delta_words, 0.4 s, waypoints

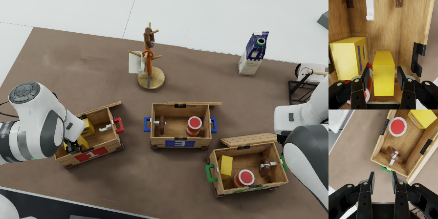R 351 632 170, 12 99 -12, -51 16 84, 34. L -322 786 269, 0 100 -1, 33 -1 -94, 54. Camera 880, -1 89 45, 100 1 0

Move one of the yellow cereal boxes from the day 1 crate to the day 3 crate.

R right 0 open 1 L down 1 ccw 1 close 1
